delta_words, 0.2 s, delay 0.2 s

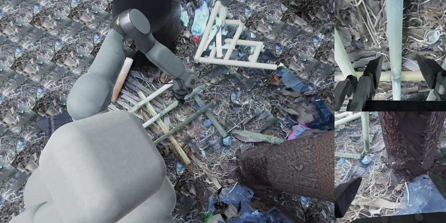R 298 1131 -116, 54 56 63, 75 3 -66, 101. L 39 1264 362, -16 98 -11, 56 0 -83, 53. Camera 1352, 0 97 24, 100 0 0

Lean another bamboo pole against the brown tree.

L left 2 down 26 away 2 tipaway 0 open 1
